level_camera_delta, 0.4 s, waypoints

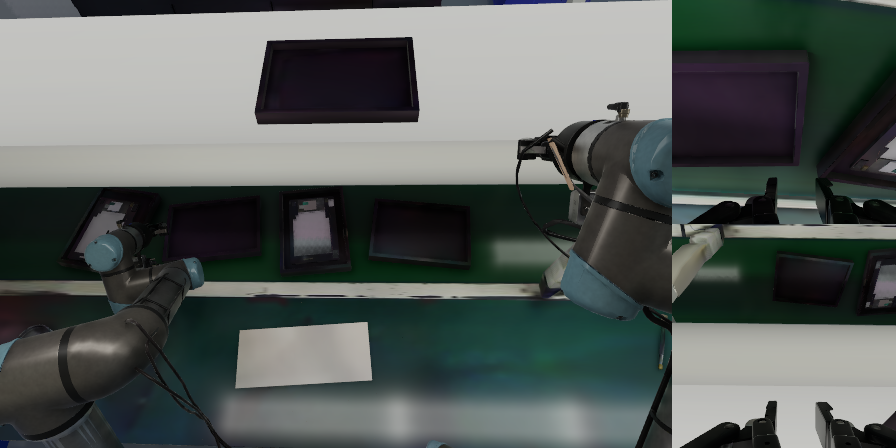R 295 533 470, 2 70 71, -100 0 3, 34. L -582 1074 685, -7 72 69, -100 0 -10, 34. Camera 1223, -4 84 53, 100 5 0

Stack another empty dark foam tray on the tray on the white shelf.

R502502500500500500499 L480525524502499500499
